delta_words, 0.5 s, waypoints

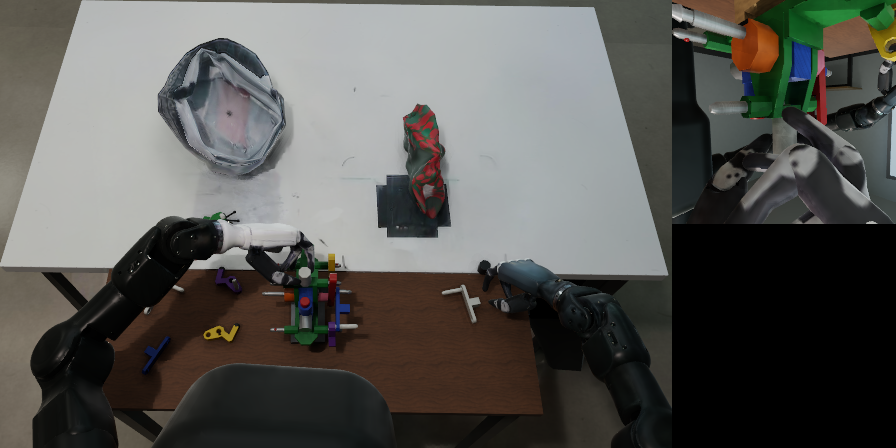R 293 1068 442, -80 58 -18, -28 -9 95, 19, tips -74 91 151, -80 133 160, -83 101 130, -110 121 131, -96 103 84. L -47 931 420, 69 27 -67, 70 -1 72, 20, tips 65 100 154, 69 143 159, 74 111 130, 101 133 132, 88 112 84. Camera 1102, 1 87 49, 100 -1 0

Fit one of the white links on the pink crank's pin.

R right 7 down 6 away 3 tipnear 2 cw 1 tipright 2 open 7t500500500i500499500r500500500 L right 0 close 20t500500500i500499500m500500500
